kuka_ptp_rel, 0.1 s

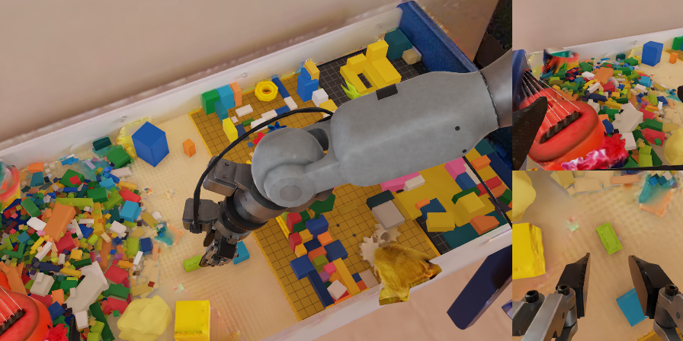R joints 23 69 -82 90 99 -40 14, 490 90 57, 21 33 -92, 86 -51 1, 36. L joints 99 -63 -56 -116 -32 10 24, 437 351 172, 93 -24 -26, -25 -97 2, 100. Camera 65 198 952, 50 -23 -83, -42 -91 0

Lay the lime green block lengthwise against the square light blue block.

R: PTP_REL {A1 1.22, A2 1.56, A3 -1.64, A4 -2.45, A5 -4.70, A6 0.18, A7 -7.36}
R: GRIP(35.9)
